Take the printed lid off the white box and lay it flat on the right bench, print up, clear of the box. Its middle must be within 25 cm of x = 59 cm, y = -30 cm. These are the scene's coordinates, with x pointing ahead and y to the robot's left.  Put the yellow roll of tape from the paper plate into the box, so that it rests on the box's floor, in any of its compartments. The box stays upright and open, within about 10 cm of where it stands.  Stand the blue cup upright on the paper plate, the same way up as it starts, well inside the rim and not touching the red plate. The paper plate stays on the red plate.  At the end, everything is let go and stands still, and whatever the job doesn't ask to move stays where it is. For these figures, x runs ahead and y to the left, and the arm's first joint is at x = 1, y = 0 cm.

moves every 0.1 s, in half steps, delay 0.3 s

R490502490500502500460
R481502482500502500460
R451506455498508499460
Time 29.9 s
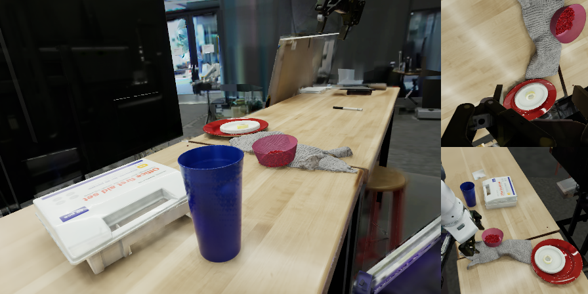C519 R574489435470595507415477453087e635429317

R425508430498514499460
R396510402497520498465
R379510383498526499475
R372512376498532499485
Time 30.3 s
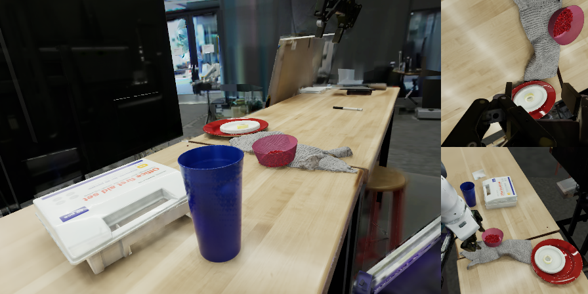C519 R569491431472596506414477455057e635430316

R372514373498536499494
R374516374497540498500
R376516378495544497500
R374516380495546497500
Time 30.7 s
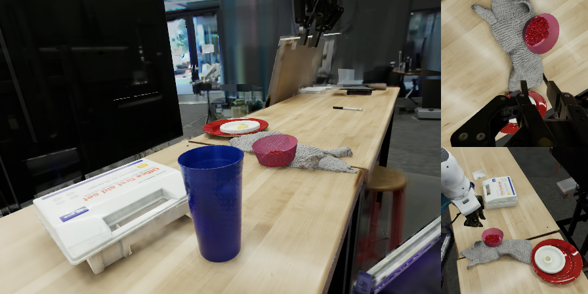C519 R549493413476597506408479467032e634431310

R372516383493546495500
R369514383493548495500
R363510386491548496500
R357508387488548496500
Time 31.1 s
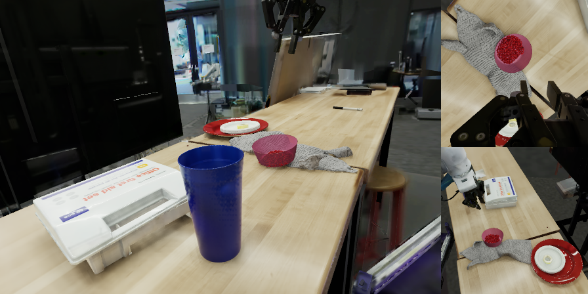C519 R530496393481598509402483488032e631433306

R353508389486548495500
R354514392486548495500
R352518391485548494500
R352528391483548493500
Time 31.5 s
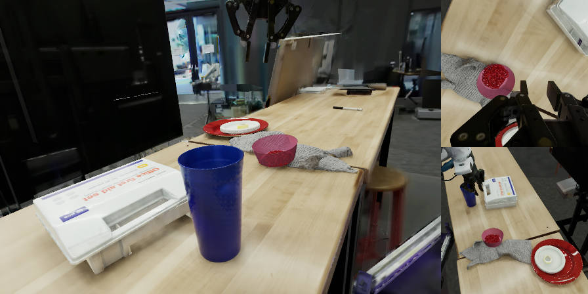C519 R511499373486599511402485511032e624432306

R352532391483548493500
R357544397484546491500
R364554404486540492500
R392534431485530497500
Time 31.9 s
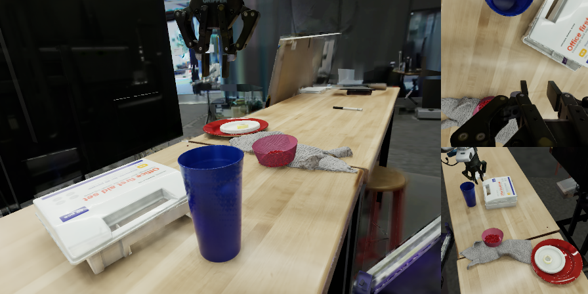C519 R489506353493599509408490538032e609428315

R408526443482524502500
R419522455479520505500
R408554440476524503500
R412596431476526500500
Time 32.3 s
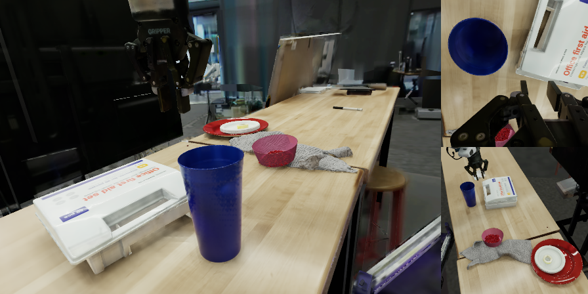C519 R477514343498599512414493550032e596427332

R419634428478528497500
R439638445482524495500
R455622463486520495500
R465582483492514497500e442538516
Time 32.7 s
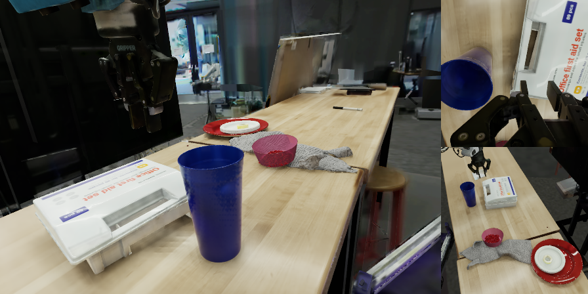C519 R467524336497600505420495560032e585431355

R472550495497510500500e465520497
R477518501500506503500
R483498500500506503500
R484490501500504503500
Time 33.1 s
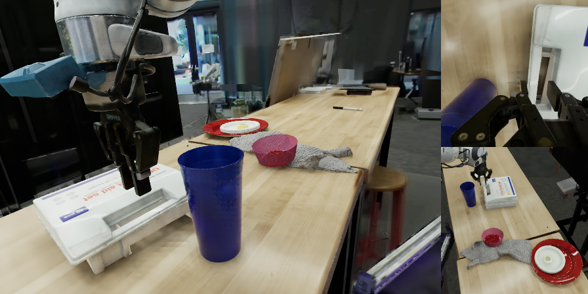C519 R463542331502600499425502566032e573438362

R486490502
R488492504
R490494503
R492494501
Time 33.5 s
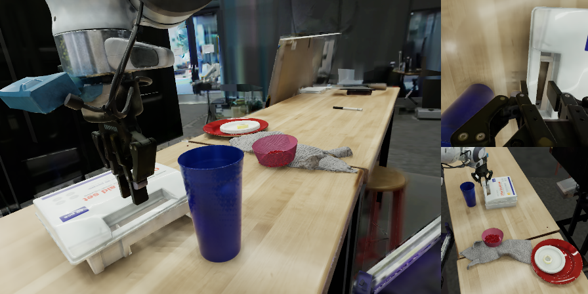C519 R462542331501600500425501566032e572439362

R496496499
hold
hold
hold
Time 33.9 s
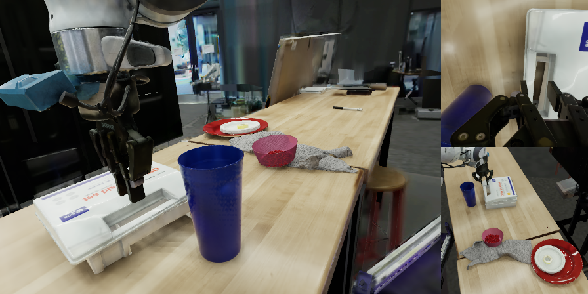C519 R461542331500600500426500567032e571439362

hold
R502510497
R505520493
R503534492
R504548491
R505552493e488504489
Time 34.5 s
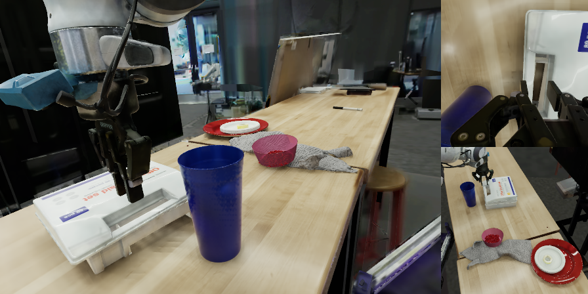C519 R461542331500600500426500567032e571440361

R502552497e489504488
R504548498
R505542496
R507536497
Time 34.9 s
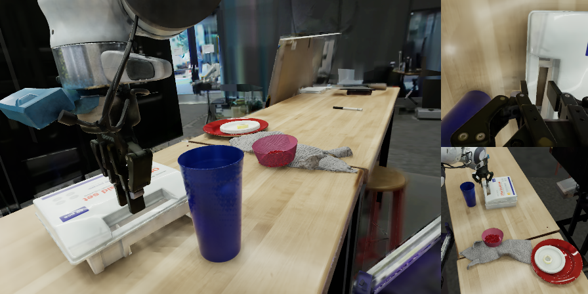C519 R461548330501600500427501568032e569441361

R507534497e494500491
R506528499e497500490
R507520497
R507512497
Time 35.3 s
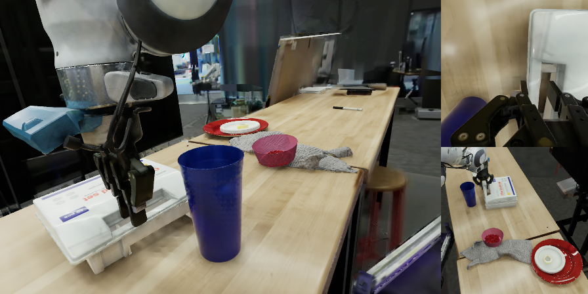C519 R461552330501600500427501568032e568441359

R508508499
R508508499499496502468
R508508499499496502468
R510506500500496500470
